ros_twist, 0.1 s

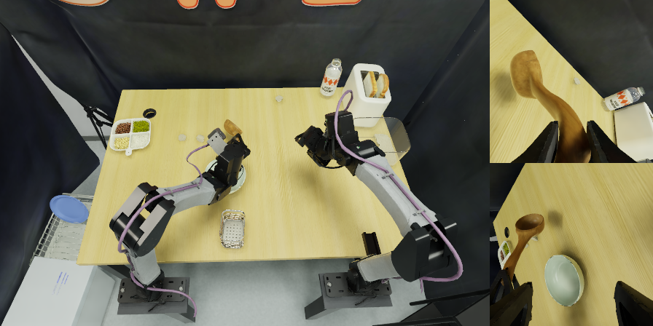R 374 -162 249, 61 38 -70, -35 -66 -67, 58. L 436 50 204, 96 -14 -24, 10 -64 76, 19. Camera -161 42 1002, 53 -2 -85, -3 -100 1

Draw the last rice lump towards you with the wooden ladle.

right_twist: {linear: {x: 0.112, y: 0.210, z: -0.046}, angular: {x: 1.11, y: 0.36, z: -0.23}}
right_gripper: {position: 0.051}
left_twist: {linear: {x: 0.007, y: -0.075, z: 0.023}, angular: {x: -1.51, y: -0.12, z: 0.29}}
left_gripper: {position: 0.000}
